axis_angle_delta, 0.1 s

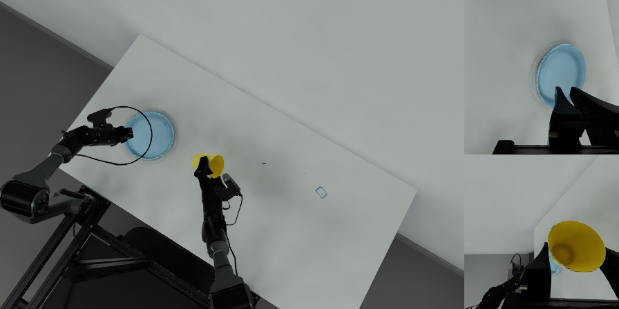R 315 -11 166, 74 54 -39, -7 -52 -85, 71. L 273 305 83, 45 -18 -88, 59 -68 44, 21. Camera 129 -204 1347, 21 13 -97, 52 -86 0

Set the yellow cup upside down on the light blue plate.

right position: 0.5 1.2 0.3; rotation: 0.85 0.37 -0.37 5.3; gripper: 6.0
left position: -0.2 -2.6 1.5; rotation: -0.25 -0.56 0.79 12.5; gripper: 6.3
